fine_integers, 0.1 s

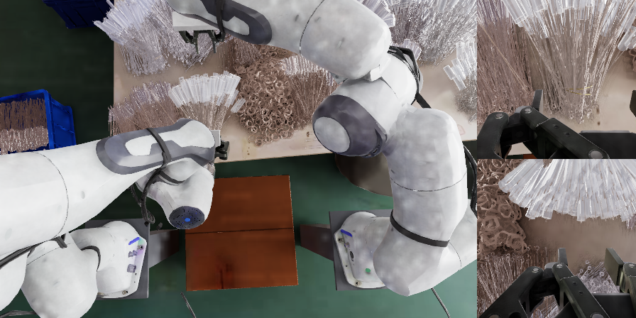R 552 81 171, -26 0 -96, -2 100 0, 44. L 299 96 115, 67 -1 -74, -1 -100 1, 88. Camera 71 4 950, 19 -1 -98, -4 -100 0
55236,8067,17128,285,-28748,22,4403,29928,9586,11470,29212,-127,11239,8777

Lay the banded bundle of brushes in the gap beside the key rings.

55209,8071,17109,290,-28756,33,4459,30157,9238,11089,29243,-265,11260,8840
